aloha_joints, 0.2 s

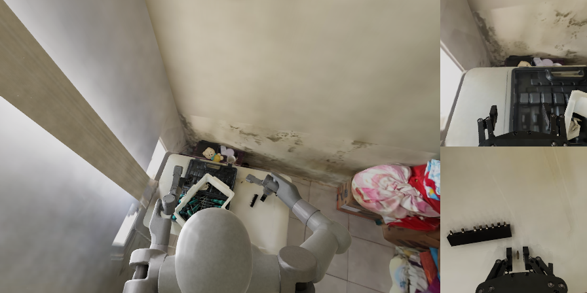R joints 39 43 -69 -79 15 60 38, 385 -257 11, 0 0 -100, 82 -57 0, 17. L joints 12 12 4 -106 -7 37 -4, 472 221 140, 82 -11 -56, -15 -99 -2, 70. Camera 26 -4 1269, 49 1 -87, 1 -100 -1
[0.209, 0.206, 0.071, -1.848, -0.125, 0.643, -0.069, 1.00, 0.676, 0.750, -1.211, -1.371, 0.268, 1.044, 0.671, 0.24]

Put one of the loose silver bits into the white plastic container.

[0.209, 0.206, 0.071, -1.848, -0.125, 0.643, -0.069, 1.00, 0.672, 0.745, -1.211, -1.361, 0.267, 1.037, 0.666, 0.18]
